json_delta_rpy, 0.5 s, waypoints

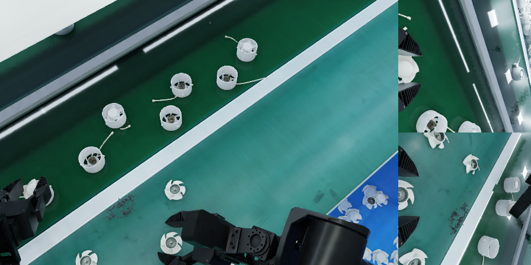R 286 86 30, 23 73 -64, 95 -30 0, 54. L 414 356 53, 77 3 -64, 4 -100 0, 38. Camera 148 37 768, 45 -4 -89, -9 -100 0

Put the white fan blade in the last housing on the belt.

{"right": {"position": {"x": -1.7, "y": 0.8, "z": -8.9}, "rotation": {"roll": 0.0, "pitch": 0.1, "yaw": 0.0}, "grip": 0.50}, "left": {"position": {"x": 0.3, "y": -0.4, "z": -8.0}, "rotation": {"roll": -0.1, "pitch": 0.0, "yaw": 0.1}, "grip": 0.60}}
